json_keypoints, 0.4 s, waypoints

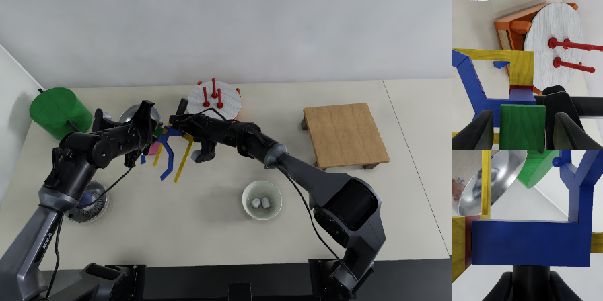R 390 128 260, 45 84 -30, -44 50 74, 20. L 337 177 295, 61 -27 -74, 63 -40 67, 38. Camera -1 -2 857, 44 0 -90, -2 -100 -1
{"right": {"points": [336.2, 27.1, 295.9, 399.1, 117.9, 245.0, 381.4, 138.0, 274.7]}, "left": {"points": [264.2, 209.5, 383.7, 355.6, 165.1, 313.8, 319.3, 188.1, 275.4]}}

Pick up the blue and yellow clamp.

{"right": {"points": [335.6, 27.8, 297.9, 393.5, 124.4, 255.3, 384.5, 134.3, 270.2]}, "left": {"points": [260.7, 219.8, 394.5, 340.3, 182.9, 312.0, 327.7, 191.0, 298.7]}}
